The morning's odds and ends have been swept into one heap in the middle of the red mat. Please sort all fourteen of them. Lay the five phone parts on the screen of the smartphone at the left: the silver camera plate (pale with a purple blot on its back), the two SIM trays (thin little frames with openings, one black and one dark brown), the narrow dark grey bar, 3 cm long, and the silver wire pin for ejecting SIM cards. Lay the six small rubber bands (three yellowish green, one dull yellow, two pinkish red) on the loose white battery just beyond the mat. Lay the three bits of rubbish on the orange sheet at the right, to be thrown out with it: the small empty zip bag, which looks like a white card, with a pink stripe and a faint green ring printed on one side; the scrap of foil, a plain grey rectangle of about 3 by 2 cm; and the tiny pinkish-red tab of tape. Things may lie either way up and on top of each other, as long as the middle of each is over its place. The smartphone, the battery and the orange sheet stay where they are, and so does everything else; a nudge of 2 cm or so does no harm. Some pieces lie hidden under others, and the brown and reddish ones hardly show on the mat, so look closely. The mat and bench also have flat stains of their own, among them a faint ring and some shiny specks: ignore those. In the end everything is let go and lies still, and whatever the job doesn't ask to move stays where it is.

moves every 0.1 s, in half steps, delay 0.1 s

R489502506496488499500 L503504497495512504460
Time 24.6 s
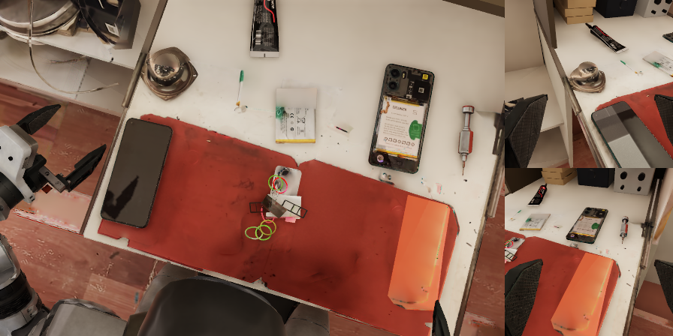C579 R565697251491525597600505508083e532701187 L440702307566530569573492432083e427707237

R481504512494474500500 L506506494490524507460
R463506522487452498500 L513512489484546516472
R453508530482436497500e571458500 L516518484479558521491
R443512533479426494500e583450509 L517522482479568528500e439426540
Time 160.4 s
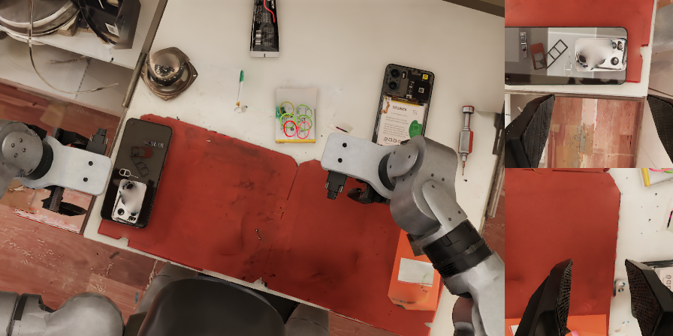C579 R533720290471595510531500595038e561670244 L444713289534593488474497404071e411655250

hold
hold
hold
hold
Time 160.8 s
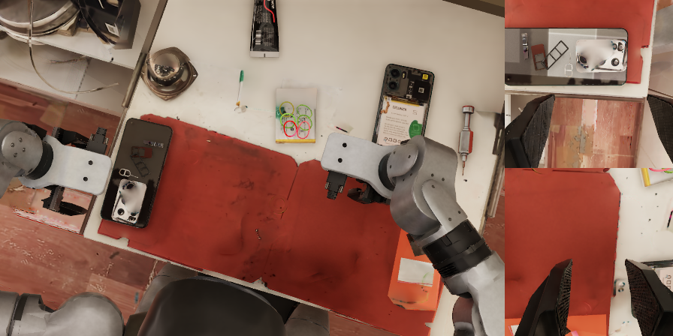C579 R533720290471595510531500595038e561670244 L444713289534593488474497404071e411655250

hold
hold
hold
hold
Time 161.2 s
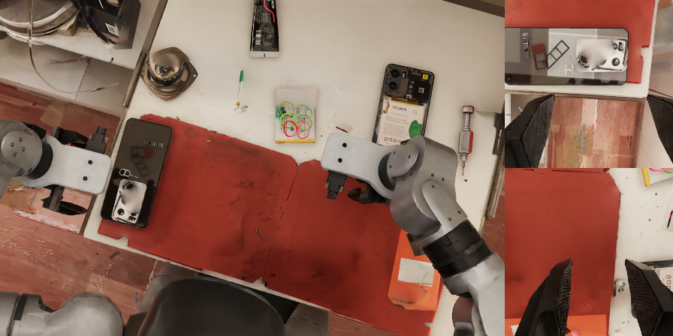C579 R533720290471595510531500595038e561670244 L444713289534593488474497403071e411655250

hold
hold
hold
hold
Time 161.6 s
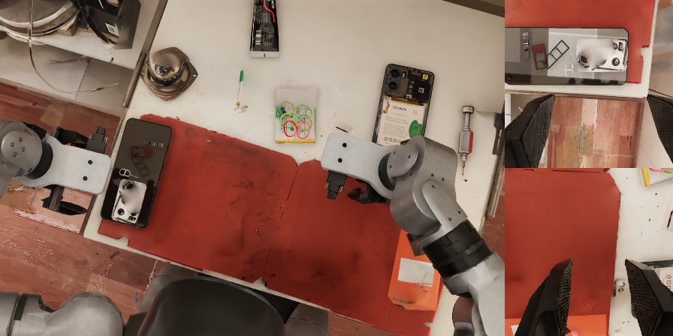C579 R533720290471595510531500595038e561670244 L444713289534593488474497403071e411655250

hold
hold
hold
hold
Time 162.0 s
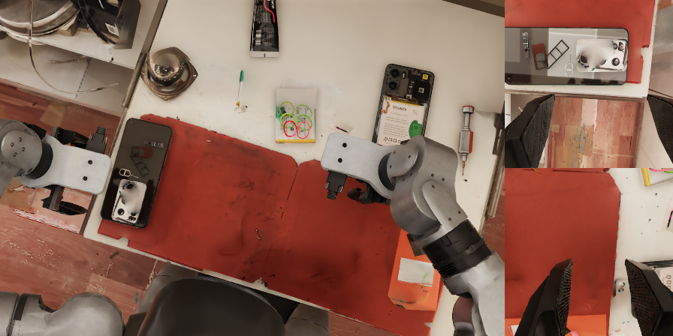C579 R533720290471595510531500595038e561670244 L444713289534593488474497403071e411655250

done
